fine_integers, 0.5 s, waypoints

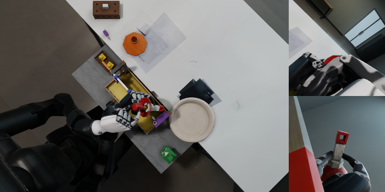R 485 -52 259, 34 -73 59, 87 48 10, 17, tips -10 89 177, -15 128 188, -23 87 125, -40 84 125, -57 84 116. L 440 -16 312, 97 6 -23, 21 -68 70, 27, tips 21 95 169, 22 148 174, 26 104 118, 46 107 114, 62 108 107. Camera 437 -63 1102, 6 8 -100, 80 -61 0
48516,-5164,25906,5772,7918,-9411,1694,-1009,8907,17711,-1527,12816,18756,-2263,8693,12516,-3969,8393,12499,-5730,8374,11645,43953,-1604,31179,19622,9126,15928,2675,2110,9546,16948,2234,14772,17430,2578,10440,11811,4634,10682,11377,6165,10816,10730

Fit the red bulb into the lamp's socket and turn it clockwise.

48511,-5152,25938,5765,7974,-9400,0,-1088,8748,17750,-1524,12798,18752,-2263,8693,12516,-3969,8393,12499,-5730,8375,11644,45001,-2408,30088,19661,9089,16038,0,2109,9541,16949,2234,14768,17430,2577,10441,11810,4634,10682,11377,6165,10816,10730
